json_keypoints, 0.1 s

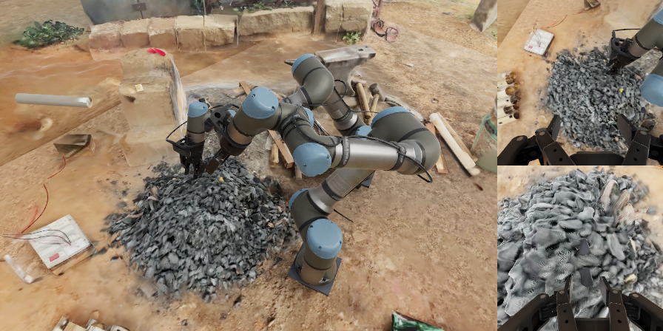R 619 214 290, 3 34 -94, 100 -10 0, 45. L 373 347 598, 49 2 -87, -1 -100 -3, 88. Camera -45 898 1289, 34 -61 -71, -87 -49 0
{"right": {"points": [615.7, 173.0, 402.4, 586.8, 217.1, 289.8, 651.7, 210.7, 289.5]}, "left": {"points": [314.5, 344.7, 703.2, 372.5, 293.3, 597.0, 373.2, 400.8, 599.8]}}

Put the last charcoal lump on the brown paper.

{"right": {"points": [618.3, 174.0, 395.5, 587.3, 216.5, 282.9, 652.1, 213.5, 282.6]}}
